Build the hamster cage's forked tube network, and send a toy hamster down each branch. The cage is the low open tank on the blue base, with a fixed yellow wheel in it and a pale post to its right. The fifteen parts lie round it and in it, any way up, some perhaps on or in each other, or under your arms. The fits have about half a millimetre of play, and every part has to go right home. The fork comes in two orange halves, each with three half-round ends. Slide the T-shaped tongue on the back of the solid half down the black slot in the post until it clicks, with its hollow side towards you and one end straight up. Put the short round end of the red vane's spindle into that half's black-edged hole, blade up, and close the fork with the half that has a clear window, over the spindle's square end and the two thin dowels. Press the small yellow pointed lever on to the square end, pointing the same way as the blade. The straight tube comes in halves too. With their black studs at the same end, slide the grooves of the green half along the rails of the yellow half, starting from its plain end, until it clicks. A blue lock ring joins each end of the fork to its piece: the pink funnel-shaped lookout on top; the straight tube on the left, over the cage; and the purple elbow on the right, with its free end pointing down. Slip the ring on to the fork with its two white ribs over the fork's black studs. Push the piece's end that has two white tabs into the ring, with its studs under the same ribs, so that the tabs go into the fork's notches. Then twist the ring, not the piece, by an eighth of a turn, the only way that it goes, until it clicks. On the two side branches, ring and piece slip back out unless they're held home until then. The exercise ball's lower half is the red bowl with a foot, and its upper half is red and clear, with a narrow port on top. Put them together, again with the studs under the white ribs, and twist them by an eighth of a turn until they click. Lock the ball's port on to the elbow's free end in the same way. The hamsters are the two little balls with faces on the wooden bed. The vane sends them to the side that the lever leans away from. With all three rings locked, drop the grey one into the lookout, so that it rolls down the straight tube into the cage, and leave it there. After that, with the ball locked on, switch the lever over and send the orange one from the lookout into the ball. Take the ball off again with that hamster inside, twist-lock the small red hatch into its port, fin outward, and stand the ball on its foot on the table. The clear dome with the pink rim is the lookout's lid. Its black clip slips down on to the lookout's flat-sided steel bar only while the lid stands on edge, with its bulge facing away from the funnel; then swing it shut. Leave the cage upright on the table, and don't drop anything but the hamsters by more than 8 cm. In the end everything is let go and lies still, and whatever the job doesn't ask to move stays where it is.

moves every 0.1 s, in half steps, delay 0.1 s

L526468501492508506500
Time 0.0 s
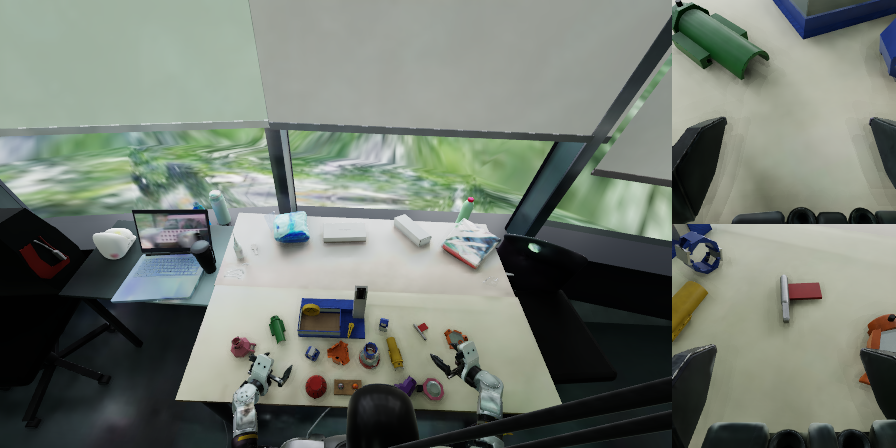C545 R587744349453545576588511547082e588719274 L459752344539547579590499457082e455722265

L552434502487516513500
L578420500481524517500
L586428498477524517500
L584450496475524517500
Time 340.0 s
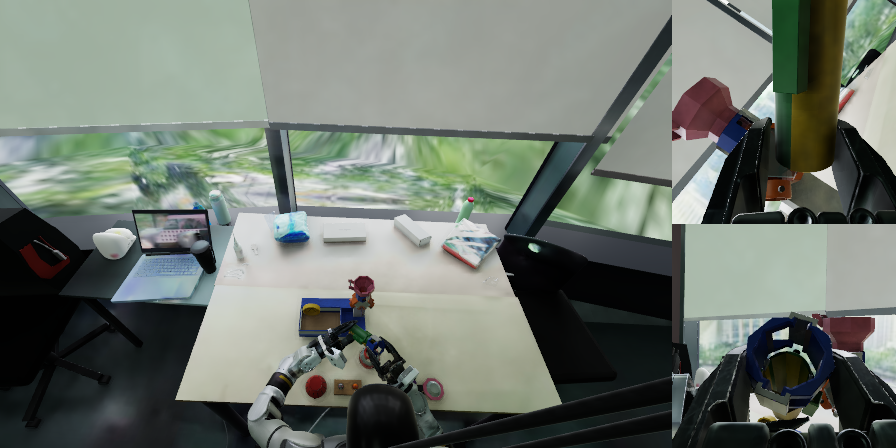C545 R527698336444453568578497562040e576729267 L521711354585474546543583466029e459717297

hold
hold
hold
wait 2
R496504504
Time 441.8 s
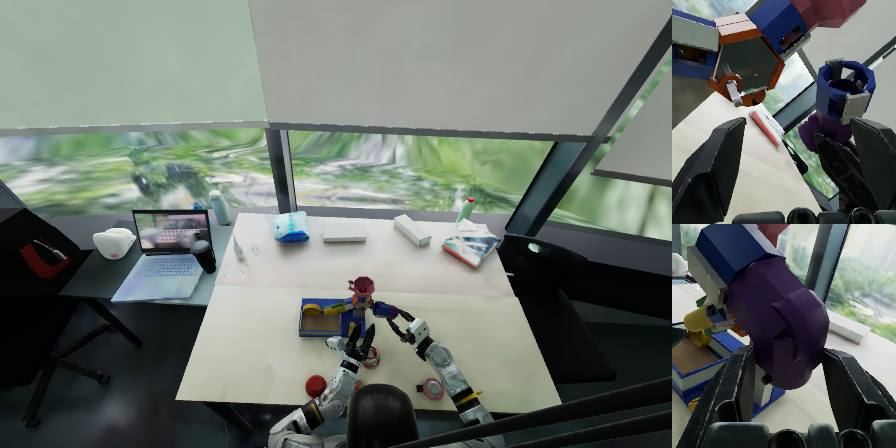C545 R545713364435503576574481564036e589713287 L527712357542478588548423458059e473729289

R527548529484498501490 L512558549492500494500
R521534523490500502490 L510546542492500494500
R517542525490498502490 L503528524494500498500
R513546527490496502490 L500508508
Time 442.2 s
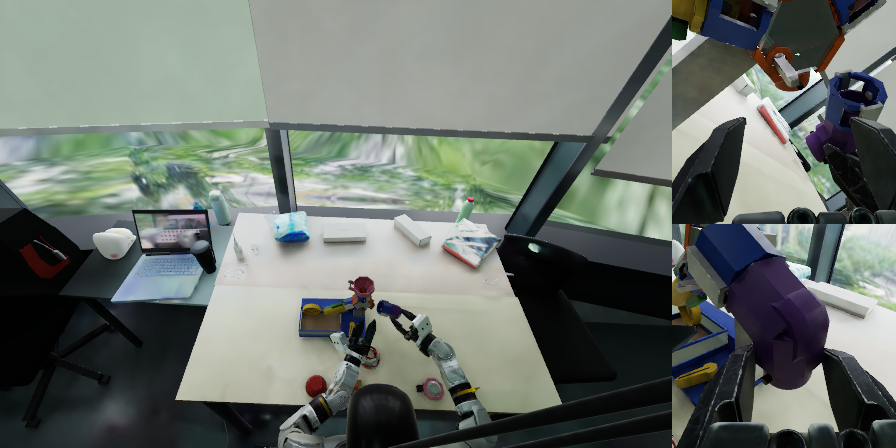C545 R548721368434509575574488567036e586714290 L529721364542481589546420461059e478730291

R513550529488496503490 L502500504
R515538521490498500490 L504498502
R507528518492498500490 L504498502
R501522516494498500490 L504498502
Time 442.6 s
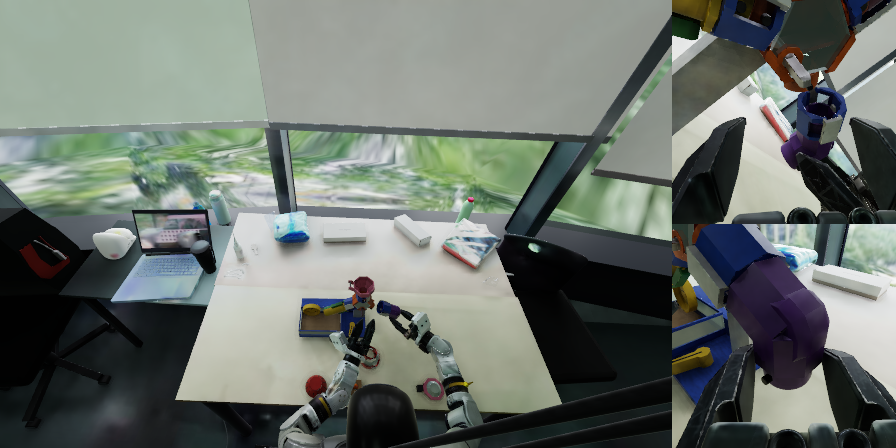C545 R549729372432512572572495569036e581715295 L529721364542481589546420462059e478730292

R497518516494498500490 L504498502
R499514514 L504498502
R498508510498500500490 L504498502
R494498506
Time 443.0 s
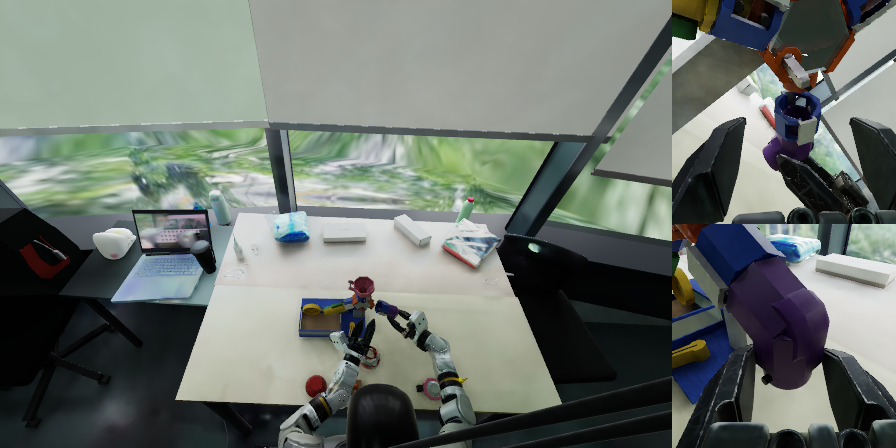C545 R548733374431514571572498570036e578715298 L529721365542481589546420461059e478730292

R490488504
R486482505
R486484503
R496490502
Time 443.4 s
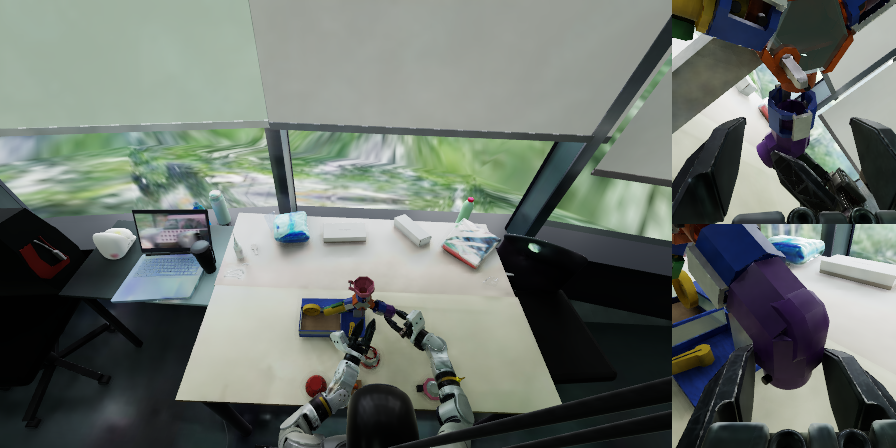C545 R546733375430514570571499571036e577715299 L529721365542481589546420461059e478729292

R502494502
R506494504
R506494504
R506494504
R506494504
R506494504
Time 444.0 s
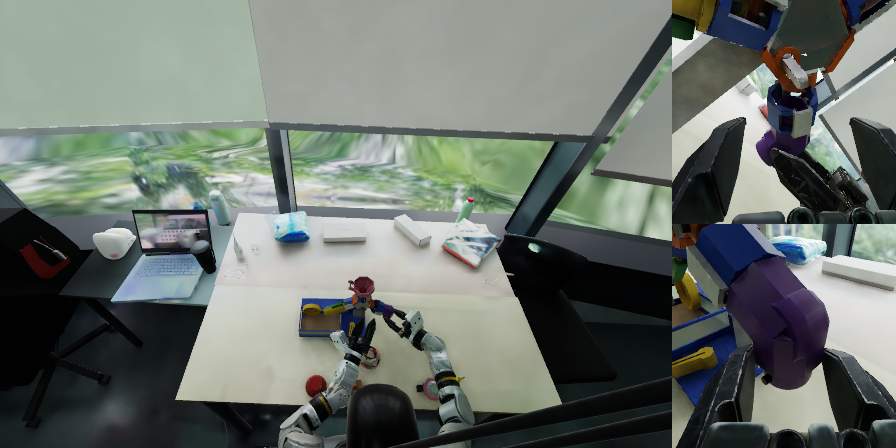C545 R545732374430514570571499571036e578715298 L529721365542481589546420461059e478729292

R502494504
R500494504
R500496502
R502496502
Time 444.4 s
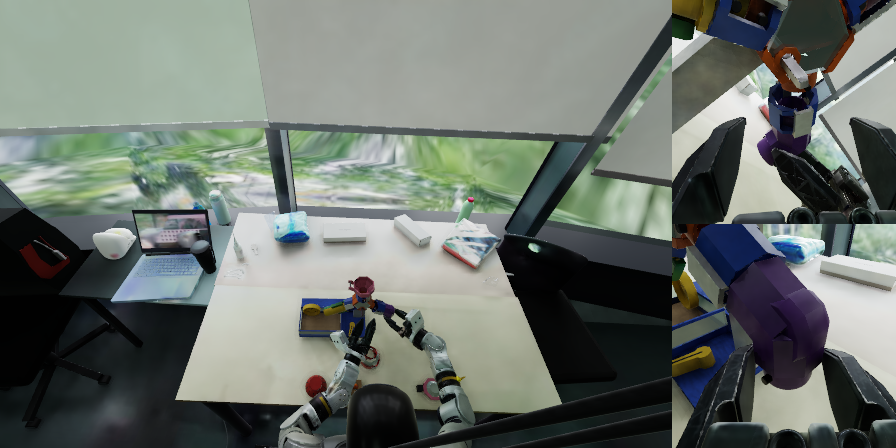C545 R545732375431515570571498570036e578715299 L529721365542481589546420461059e478729292

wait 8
R498496502502498500490
R496494502
R496496500
R494498498
R494498498
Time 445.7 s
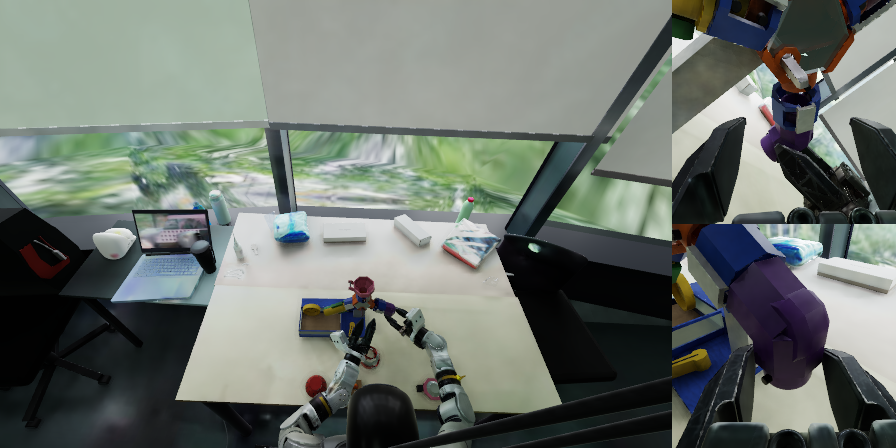C545 R546731375431514571571497570036e578714299 L529721365542481589546420461059e478729292

R496500498
R496500498
hold
R496502498
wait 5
R494498498
R492498498
R490498498
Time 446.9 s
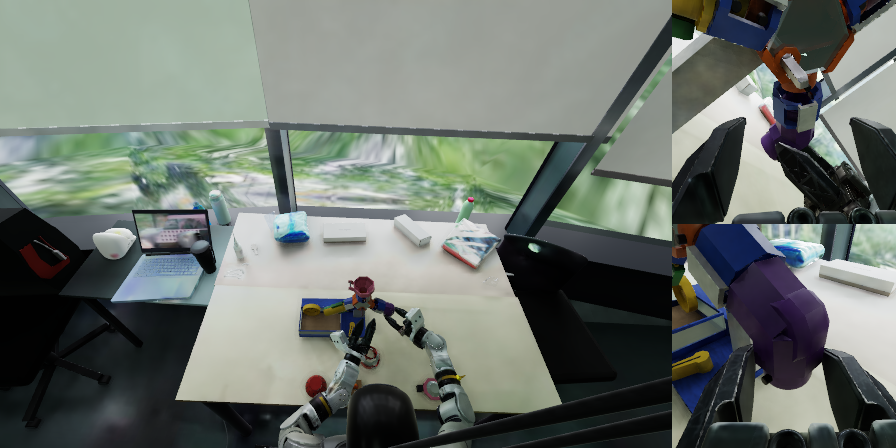C545 R545730375430514570570497571036e578714299 L529721365542481589546420461059e478729292

R494500500
R492498500
R490496498
R488496499
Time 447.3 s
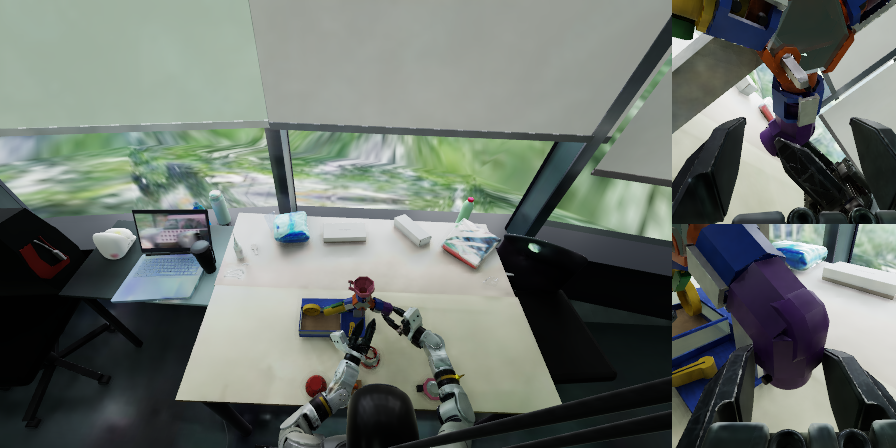C545 R543730375430514570570497571036e578714299 L529721365542481589546420461059e478729292

R488494499
R494498500
hold
hold
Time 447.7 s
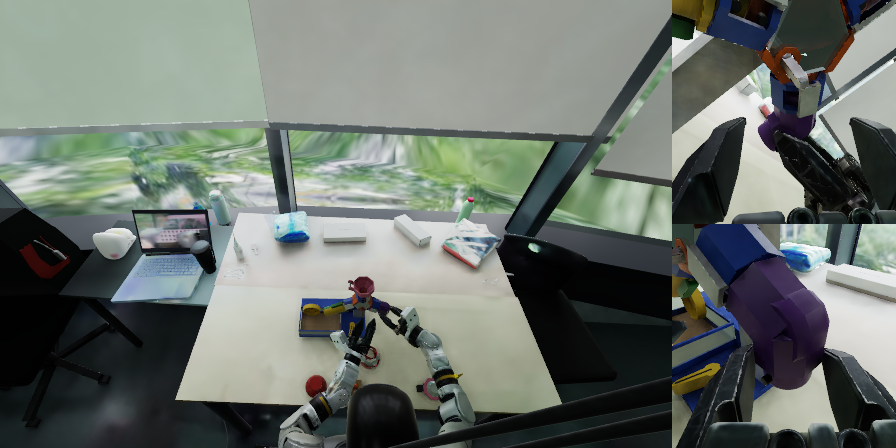C545 R541729375430514570570497571036e578715299 L529721365542481589546420461059e478729292

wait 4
R498498500
R494494498502500500490
R490492498
R490492498502498502490
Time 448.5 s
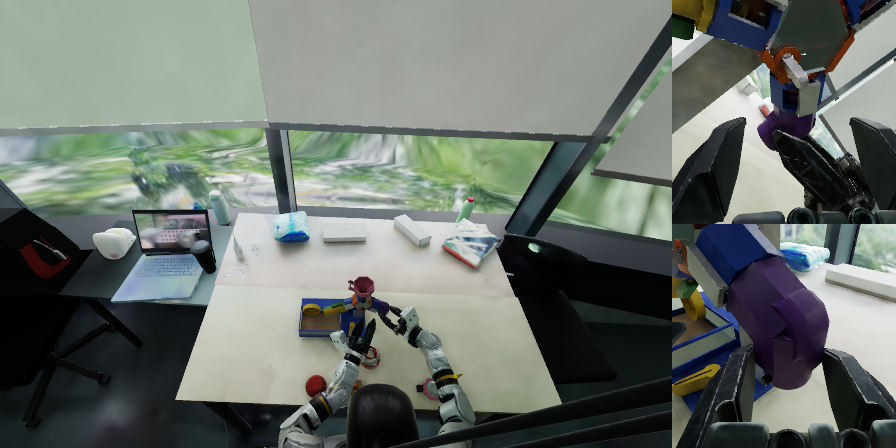C545 R541728375430514570570497571036e578715299 L529721365542481589546420461059e478729292

R490492500
R488490499
R488490499
R488490499
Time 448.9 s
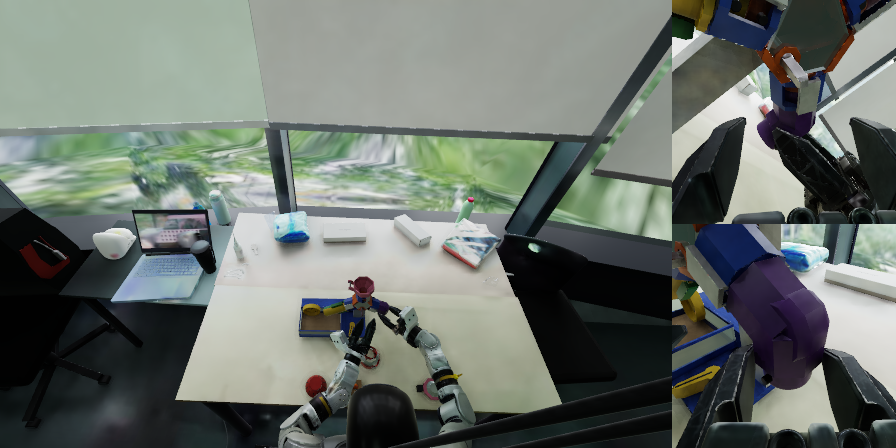C545 R540728375431514571571497570036e578715298 L529721365542481589546420461059e478729292

R488490501504496502490
R490490500504496502490
R490490500504496502490
R490490500
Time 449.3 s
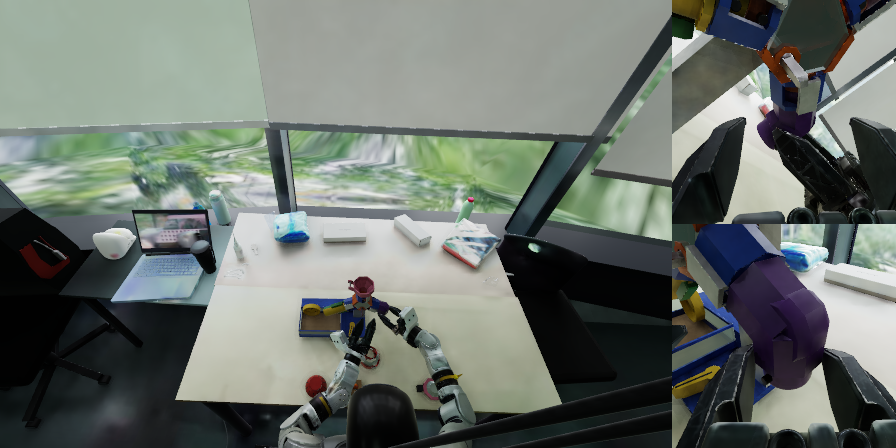C545 R540728375431514571571497570036e578715298 L529721365542481589546420461059e478729292

R490490500
R490490500
R490490500
R490490498
R490490498
R488490501
R490490500
R490490500
R488490499
R490490498
R490490500
R490490500
R490490498
R490490498
R488490501
R490490500
R490490498
R490490498
R490490500
R490490500
R490490498
R488490499 L503494520496510504490
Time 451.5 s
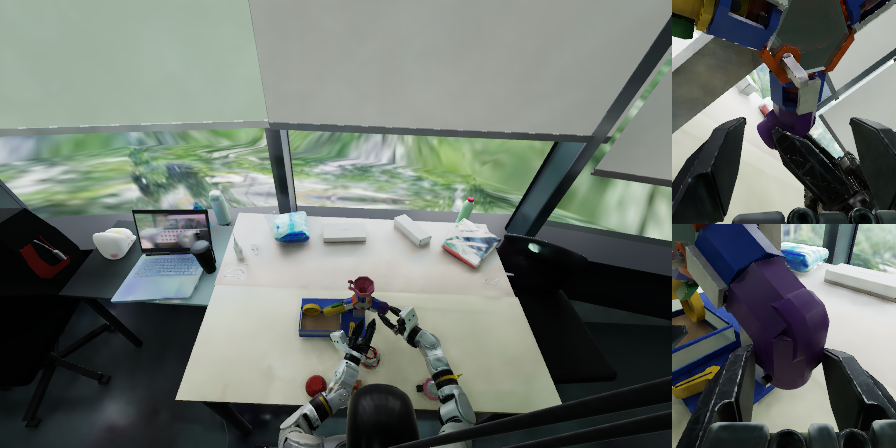C545 R540728375431514571571497570036e578715298 L529721365542481589546420461059e478729293

R488490499 L506490536492520508490
R488490499 L506494532490518506495
R488490499 L507500526492508502500
R488490499 L509500524
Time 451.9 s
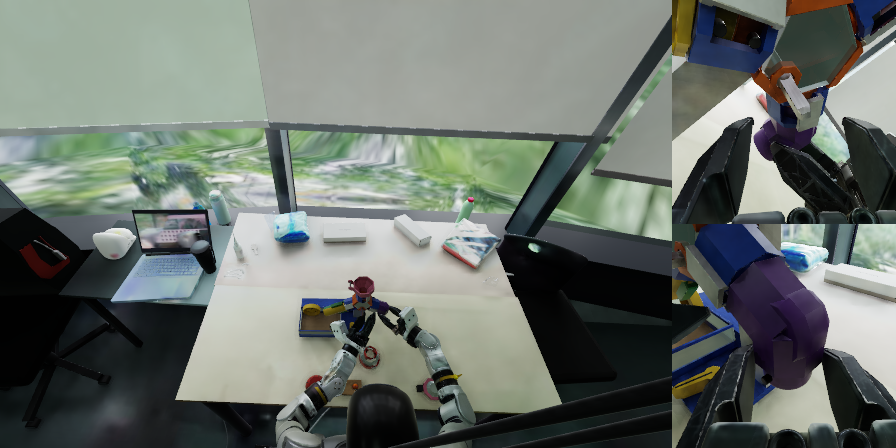C545 R540728375431514571571497570036e578715298 L531719369551486585546421460050e476726297

R488490501 L507496526
R488490499 L507498522
R488490499 L505498520
R488490501 L503496520
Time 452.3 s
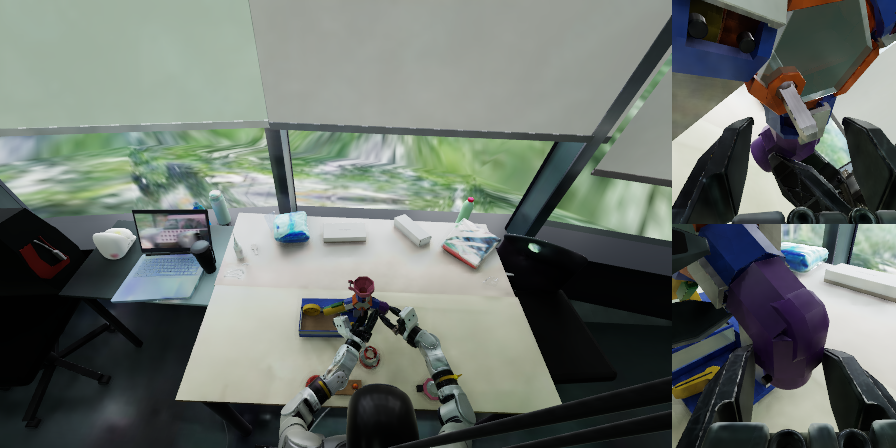C545 R540728375431514571571497570036e578715298 L533719373551487585546421460050e479725300

R488490501 L501496516
R488490499 L501496516
R488490499 L503496514
R488490501 L501496512
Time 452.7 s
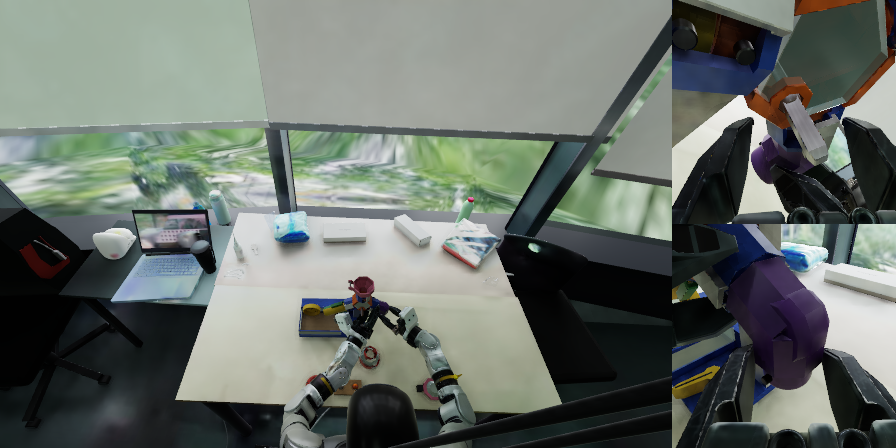C545 R540728375431514571571497570036e578715298 L534719375551487585546421460050e480724302

R488490501 L498498506
R490490500 L498496504
R488490501 L496494504
R488490499 L496494504
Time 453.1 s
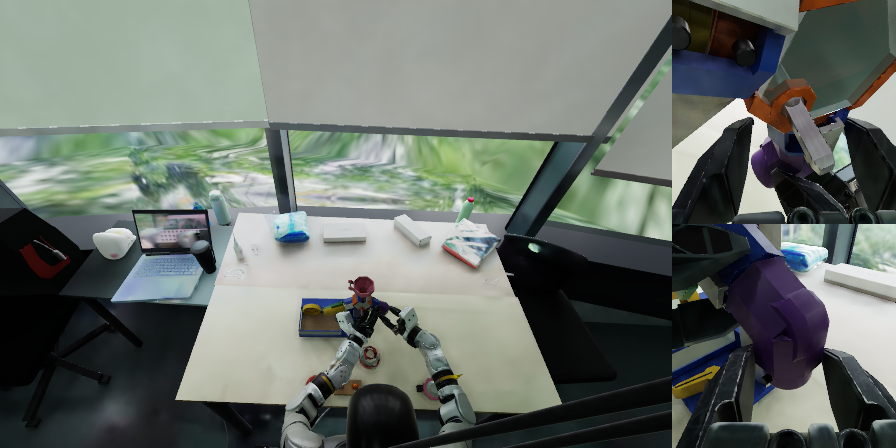C545 R540728375431514571571497570036e578715298 L534719376551487585546420461050e481724302

R488490499 L496494504
R488490501 L498494502
R488490501 L498494502
R488490501 L498494502
R490490500 L498494502
R488490499 L496494502
R490490498 L498496502
R490490500 L498494502
R490490500 L498494502
R490490498 L498496502
R490490498 L500496502
R490490500 L500494502
R490490500 L498496502
R490490498 L498496502
R490490500 L498496502
R490490500 L498496502
R490490498 L498496502
R490490498 L498496502
R490490500
R490490500
R490490498
R490490498 L500500500500500498460
R490490500 L500500500500500498460
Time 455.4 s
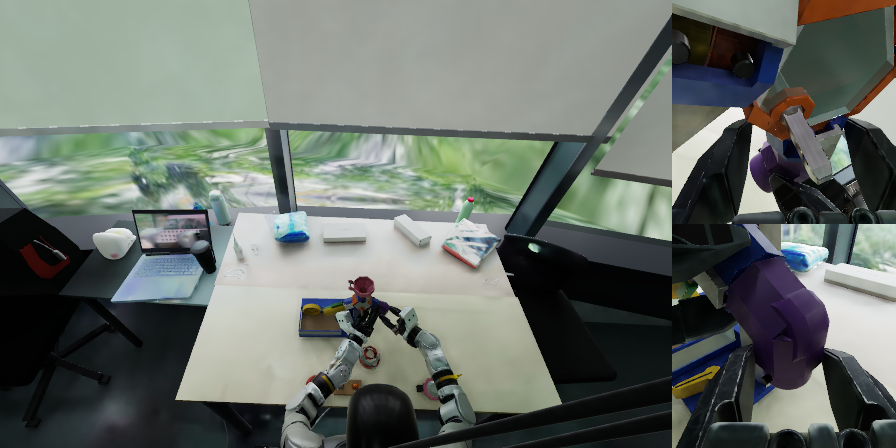C545 R540728375431514571571497570036e578715298 L534718376550487585546420461045e481724302

R490490500 L500500500500500500461
R490490498 L498500500500500500461
R490490498 L500500500500500500461
R490490500
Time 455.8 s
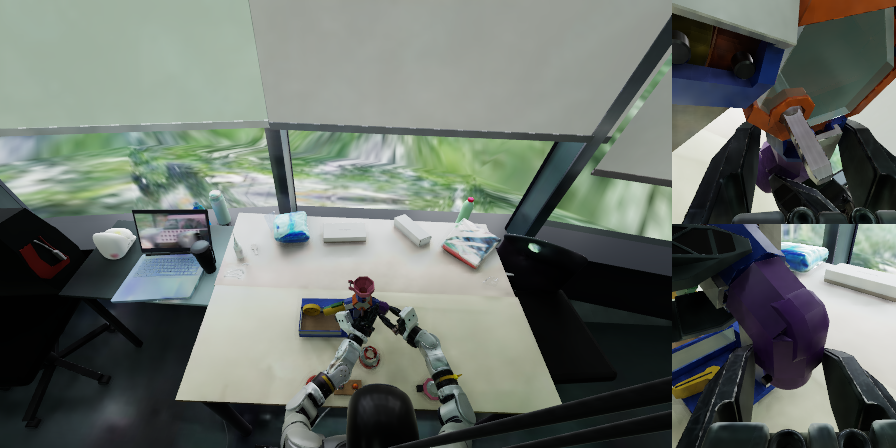C545 R540728375431514571571497570036e578715298 L534718376550487585545420461040e481724302

R490490500
R490490498
R490490498
R490490500
R490490500
R490490498
R490490498
R490490500
R490490500 L498500500488494501490
R490490498 L498500500474486499490
R490490498 L500500500464480498490
R490490500 L498500500462478498490
R490490500 L498500500462478498490
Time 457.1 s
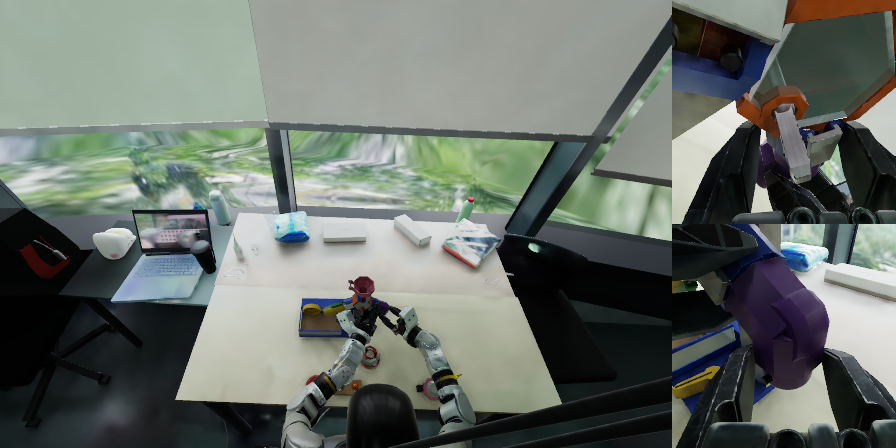C545 R540728375431514571571497570036e578715298 L534719376543500590548415477040e482723303

R490490498 L496500498460480498490
R490490498 L496500496462480498490
R488490499 L496500494462478500490
R490490500 L496500496464478500490
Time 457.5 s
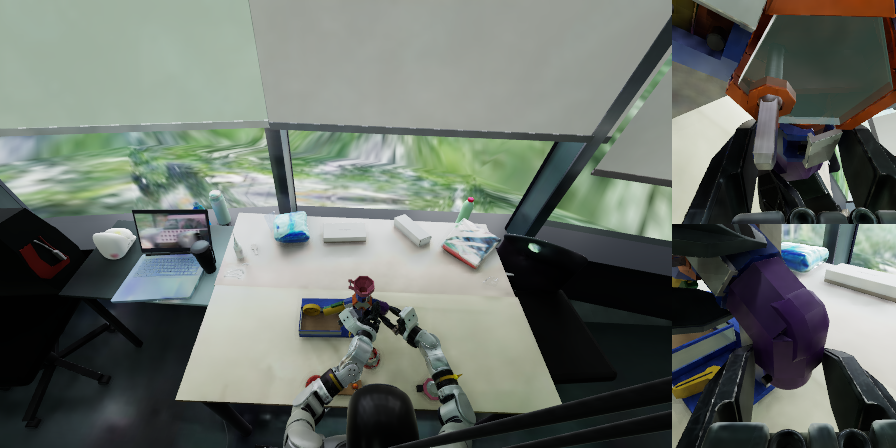C545 R540728375431514571571497570036e578715298 L534719376531522592548413505040e486722305

R490490500 L496500500464478500490
R490490500 L498504508470482497490
R490490502 L501506512476486499490
R490492500 L500506510482490499490
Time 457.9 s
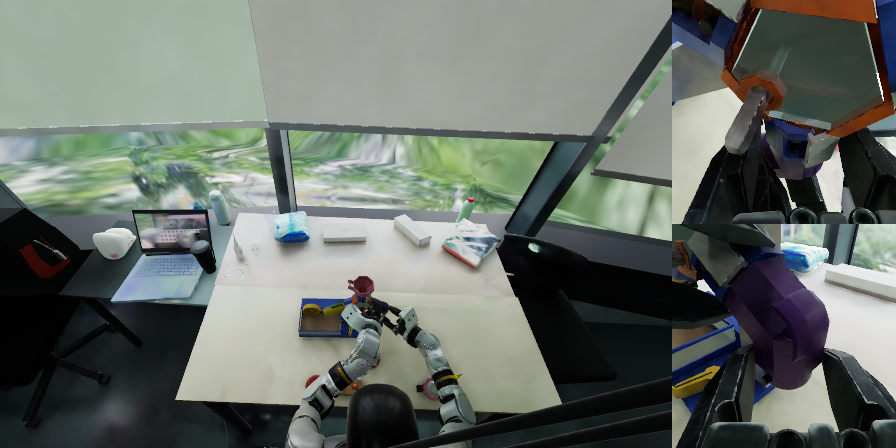C545 R540728375431514571571497570036e578715298 L534719376520541589546416528040e492718308

R488492499 L496502500486490501490
R488492497502494502490 L492496492490492500490
R488492497502494502490 L493494488492494500490
R490492496 L496494490494496500490
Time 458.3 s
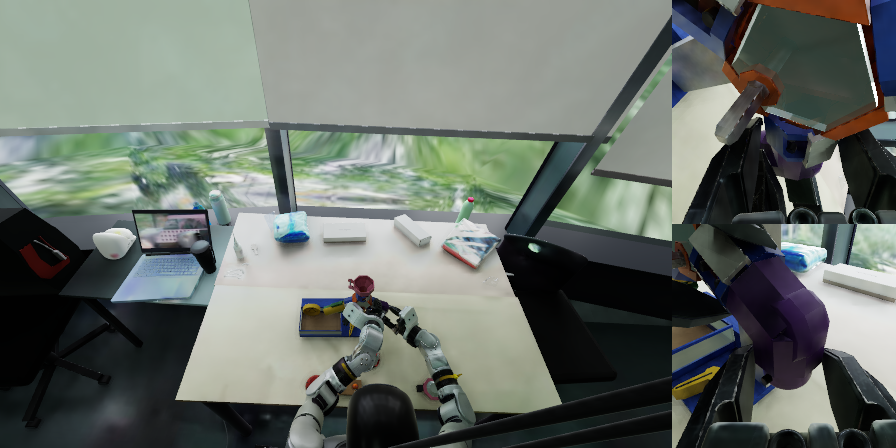C545 R540728375431514571571497570036e578715299 L534719376516548586544419537040e494716310

R490492498 L498494494
R492492500 L498494496
R492492502 L500494498
R492492500 L500494498
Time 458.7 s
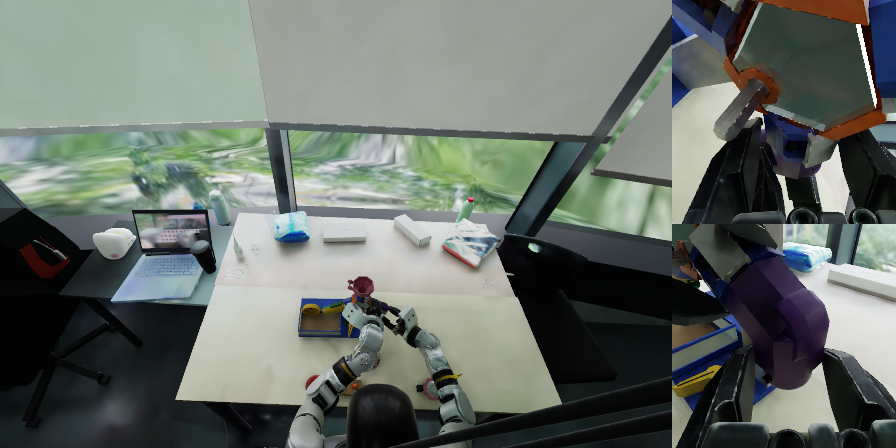C545 R540728375430514570570497571036e578715298 L533719376515550585544419540040e494716310

R494492502 L500494498
R492492502 L500494498
R492492502 L500494498
R496496500 L500494498502500500514
R498500498500500500490 L500494498502500500511
R498498500500500500514 L500494498502500500508
R498498498500498500514
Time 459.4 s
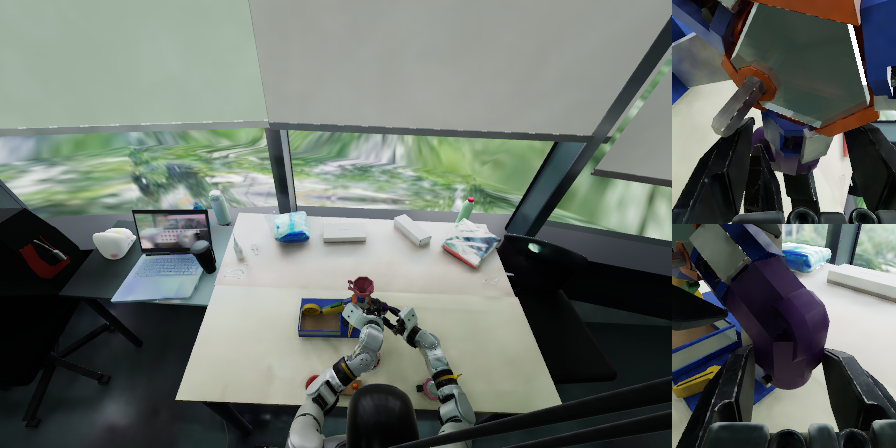C545 R540728375430514570570497571036e578715299 L533719375516550585544419540049e494716310

R498498498500498500511
R504504500
R504504500
R504504502
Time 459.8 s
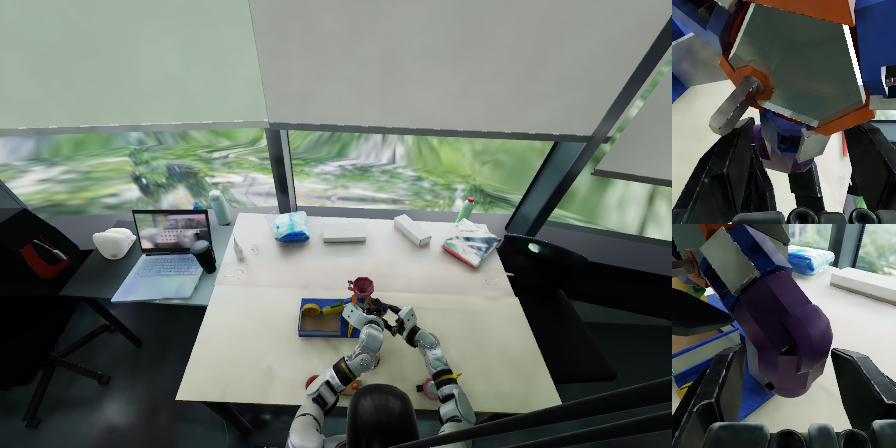C545 R539727374429513569569497572048e578715299 L533718375516550585544419539049e494716310

R504504502
R504504502 L497492486
R506506500 L495486472
R516504491 L496480466
R523502483 L494482468
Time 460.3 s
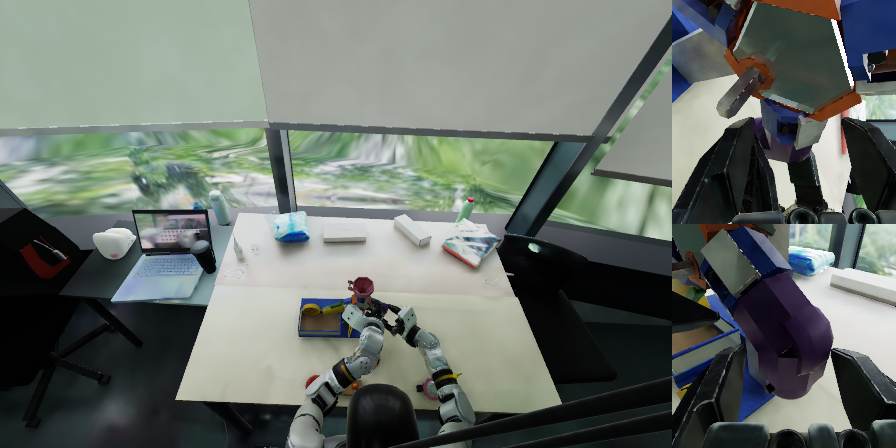C545 R539727374429513569569497572048e578715298 L533717372516550585544419539049e494716309

R527502479 L497486474
R519500487 L497494484
R520498491 L498500494
R522500491 L498504498
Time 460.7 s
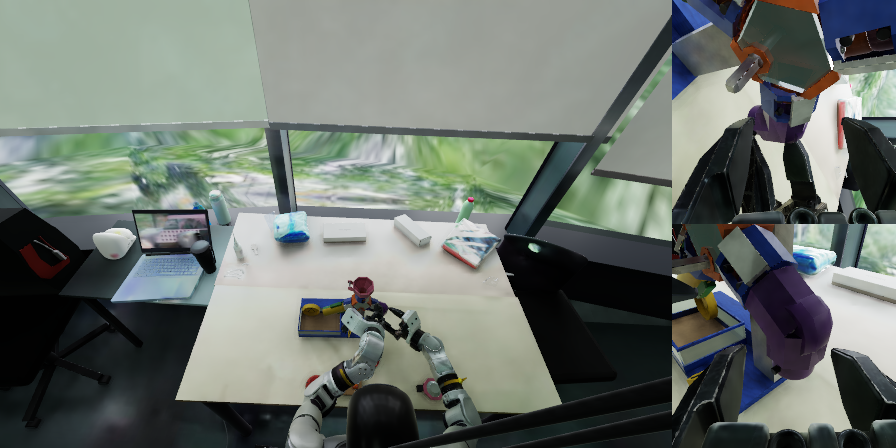C545 R541727371428513568568497573048e581715296 L533714368516549585544419539049e493717309

R526502491 L498504498
R524502491 L498504500
R524502491 L498504500
R522502491 L498506500
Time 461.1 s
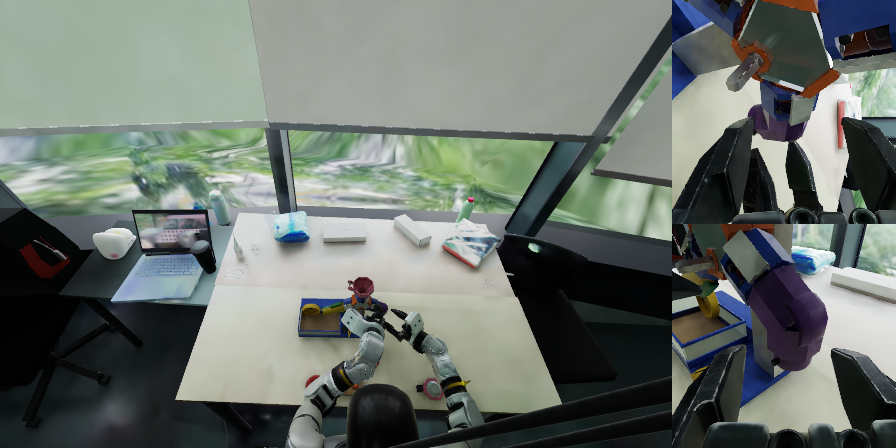C545 R543726369428513568569497573048e583715294 L533714368516549585544419539049e493717309

R518502495 L498506500
R514504497 L498504500
R514506499 L498504500
R514506501 L498504500
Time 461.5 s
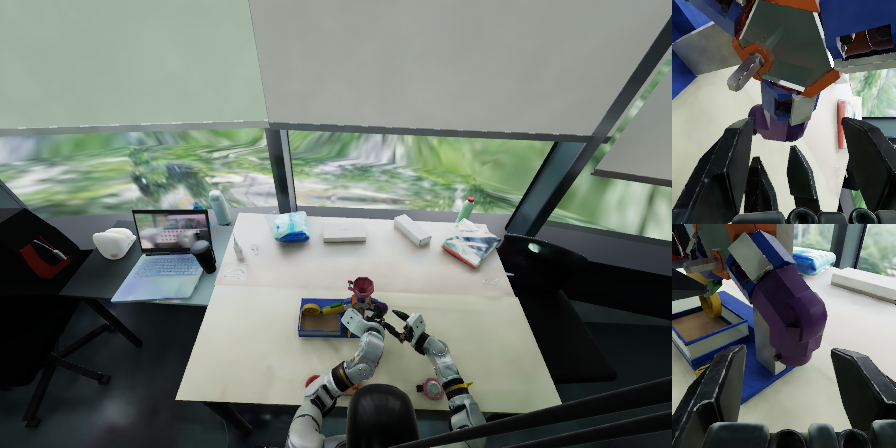C545 R543726368428513568568497573048e584715293 L533714368516549585544419539049e493717309

R516506501 L498504500
R514504501 L498504500
R514504501 L498504500
R514506501 L498504500
R514506501
R516506501
R516506501
R516506501
R516506501
R516506501
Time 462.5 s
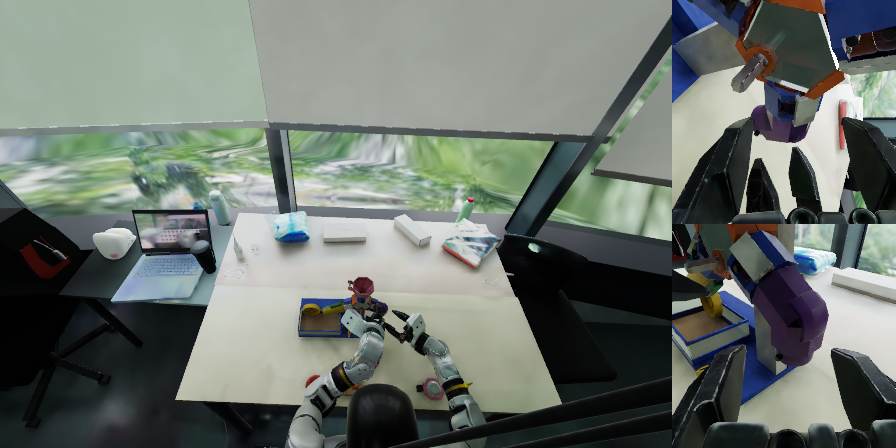C545 R544726368428513568568497573048e584715293 L532714368516550585544419539049e493717309

R512504501
R510504502
R510504502
R510504502
R510504502
R510504502
R510504502
R510504502
R506504502
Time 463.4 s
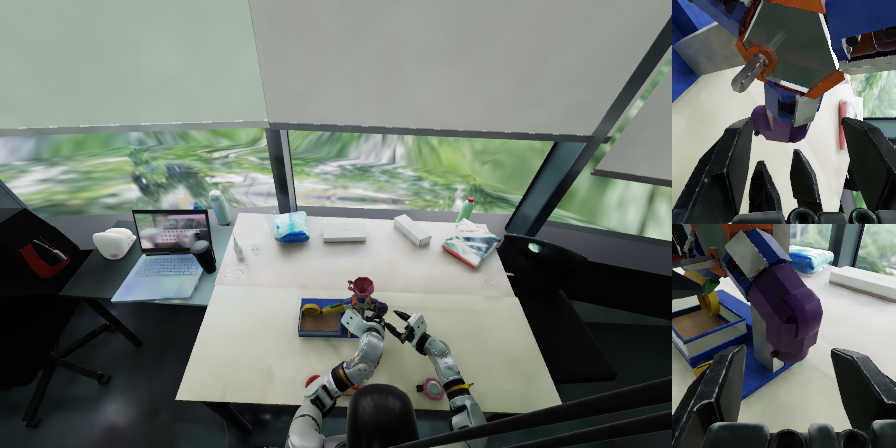C545 R545726368428513569569497572048e584715292 L532714368516550585544419539049e493717309

R504504502
hold
hold
hold
